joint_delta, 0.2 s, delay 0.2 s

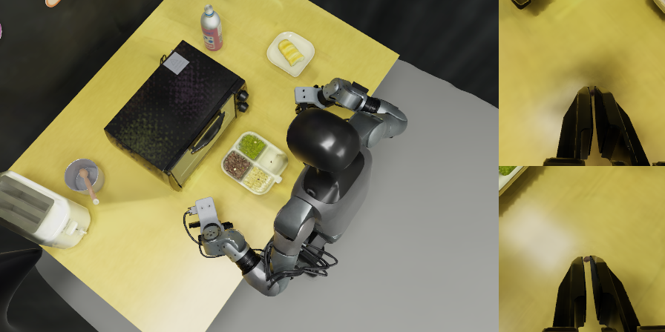R joints 7 -40 -13 -41 4 58 56, 199 -201 48, 45 39 -80, 65 -76 0, 5. L joints 6 45 22 -35 -5 60 -60, 208 230 45, 47 -37 -80, -61 -79 1, 4. Camera -13 325 1232, 18 -23 -96, -79 -62 0

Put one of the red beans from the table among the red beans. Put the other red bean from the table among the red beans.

R472486521478503539503495 L468490452452500554523496
